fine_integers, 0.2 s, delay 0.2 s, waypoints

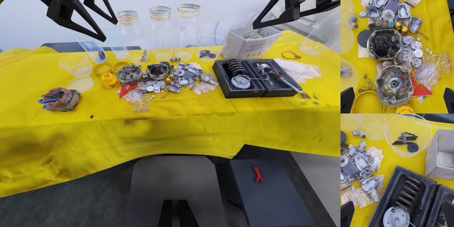R 532 -226 194, 59 30 -75, 45 -89 0, 99. L 536 190 181, 1 -58 -81, -100 0 -1, 99. Base. Camera 215 26 281, 50 0 -87, 0 -100 -1
53182,-22611,19394,-27158,-6509,-10301,9923,53555,19004,18123,18646,-18690,6074,9937,0,0,0

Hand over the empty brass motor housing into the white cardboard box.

53192,-22534,19385,-27185,-6519,-10312,9923,53535,18897,18112,18564,-18733,6156,9937,1925,43,0
